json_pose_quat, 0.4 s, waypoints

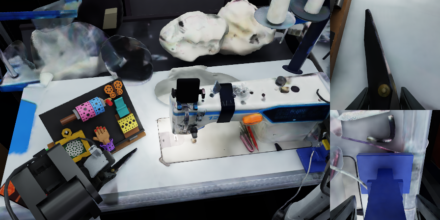R 219 -429 90, 1 -1 -100, -100 1 -1, 60. L 257 239 19, 36 -65 -67, -87 -50 1, 30. Camera -95 109 820, 58 -7 -81, -13 -99 0
{"right": {"position": [0.219, -0.429, 0.090], "rotation": [0.001, 0.704, -0.710, 0.006], "gripper": 0.060}, "left": {"position": [0.257, 0.239, 0.019], "rotation": [0.210, 0.791, -0.455, 0.351], "gripper": 0.030}}

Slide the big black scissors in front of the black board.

{"right": {"position": [0.219, -0.429, 0.088], "rotation": [0.000, 0.703, -0.711, 0.003]}, "left": {"position": [0.258, 0.239, 0.020], "rotation": [0.210, 0.790, -0.455, 0.352], "gripper": 0.012}}
